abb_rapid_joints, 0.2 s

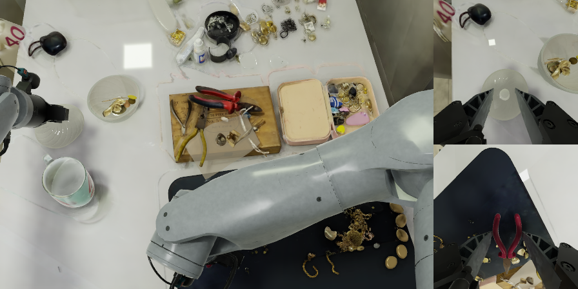R joints -12 -73 -25 -111 -15 41 69, 262 -4 46, 14 -9 -99, 51 86 -1, 49. L joints 27 -48 -3 -50 -81 41 -3, 581 322 18, 41 -8 -91, -19 -98 0, 39. Camera 99 -6 830, 43 -4 -90, -8 -100 0
T_ROB_R: MoveAbsJ [-11.5,-73.2,-25.1,-110.8,-14.9,41.4,69.2], vmax, fine, tool0;
T_ROB_R: g_MoveTo 49.3;
T_ROB_L: MoveAbsJ [27.0,-48.1,-3.4,-49.9,-81.2,40.9,-3.0], vmax, fine, tool0;
T_ROB_L: g_MoveTo 38.6;

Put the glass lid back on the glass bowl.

T_ROB_R: MoveAbsJ [-10.7,-73.4,-25.6,-110.9,-14.5,41.7,68.8], vmax, fine, tool0;
T_ROB_R: g_MoveTo 7.3;
T_ROB_L: MoveAbsJ [26.8,-48.0,-3.0,-49.9,-81.5,40.8,-3.0], vmax, fine, tool0;
T_ROB_L: g_MoveTo 40.0;
